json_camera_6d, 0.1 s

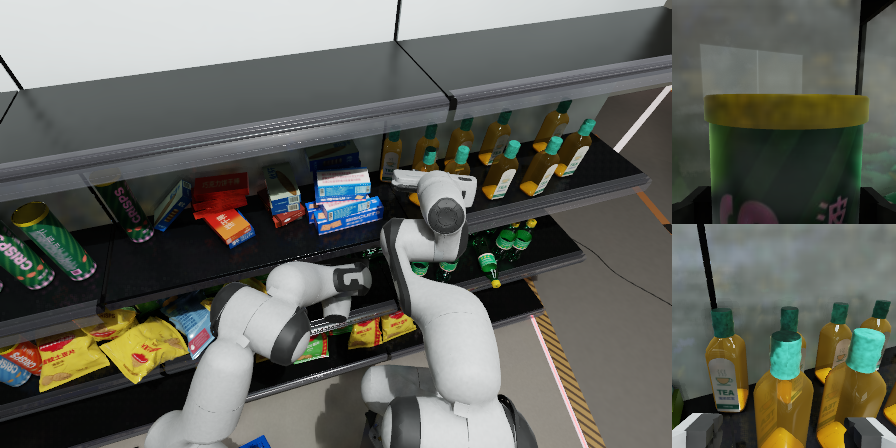R 249 -129 957, 13 -41 90, 99 10 -9, 65. L 21 106 1331, 8 -67 74, 100 5 -6, 66. Camera 1248, -1 -66 -75
{"right": {"position": [0.249, -0.129, 0.957], "rotation": [0.054, -0.906, -0.420, 0.990, 0.103, -0.094], "gripper": 0.065}, "left": {"position": [0.021, 0.106, 1.331], "rotation": [0.001, -0.745, -0.668, 0.997, 0.053, -0.057], "gripper": 0.066}}

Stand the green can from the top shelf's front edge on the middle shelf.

{"right": {"position": [0.249, -0.129, 0.957], "rotation": [0.053, -0.906, -0.421, 0.990, 0.103, -0.096], "gripper": 0.067}, "left": {"position": [0.033, 0.100, 1.328], "rotation": [0.010, -0.720, -0.694, 0.993, 0.091, -0.080], "gripper": 0.060}}
